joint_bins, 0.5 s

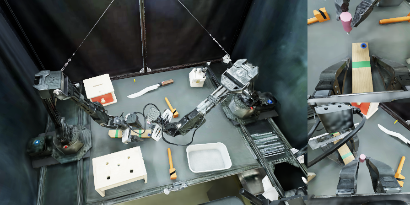R joints 20 29 0 -62 61 91, -22 65 102, 64 48 -59, 71 -68 21, 13. L joints 3 6 63 22 -35 -8, -27 109 14, -18 -78 -60, -97 23 -1, 57. Camera -510 150 905, 60 -13 -79, -22 -97 -1

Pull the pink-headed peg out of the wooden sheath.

107 110 145 155 101 29 0 128 128 128 128 128 129 246
